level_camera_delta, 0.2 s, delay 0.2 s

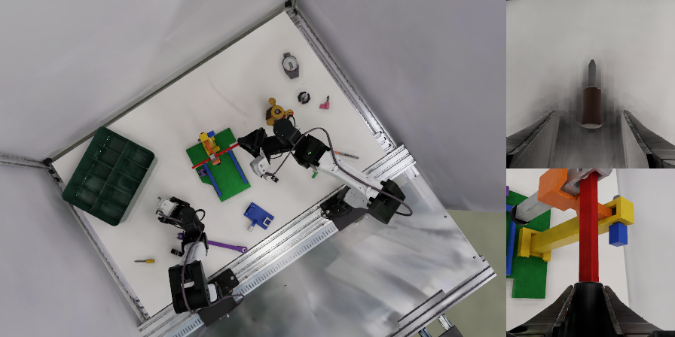R -34 1172 171, -92 36 -12, -35 -69 64, 20. L -321 1405 -29, -76 42 50, 55 0 84, 45. Camera 1425, 0 100 8, 100 0 0

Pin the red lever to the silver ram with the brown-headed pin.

R500500500500500500480 L500499501501500500456
